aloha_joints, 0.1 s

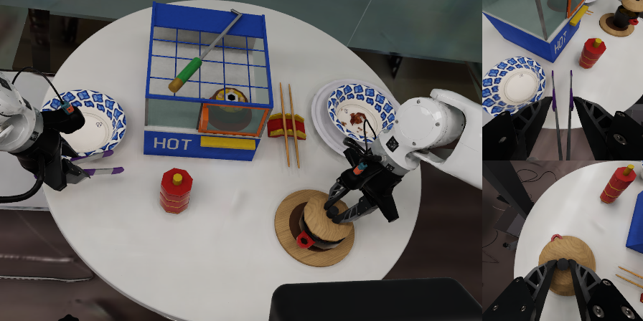R joints -2 -23 -18 -98 23 2 66, 342 -227 103, -15 44 -88, 94 33 0, 18. L joints 8 -23 13 -89 -51 27 -40, 450 226 105, 21 -49 -85, -90 -43 2, 34. Camera 5 141 856, 50 -23 -83, -13 -97 19
[0.139, -0.410, 0.231, -1.561, -0.883, 0.475, -0.693, 0.48, -0.034, -0.410, -0.320, -1.715, 0.407, 0.034, 1.153, 0.26]

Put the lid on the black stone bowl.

[0.173, -0.413, 0.204, -1.498, -0.950, 0.432, -0.608, 0.47, -0.034, -0.410, -0.320, -1.715, 0.407, 0.034, 1.153, 0.18]
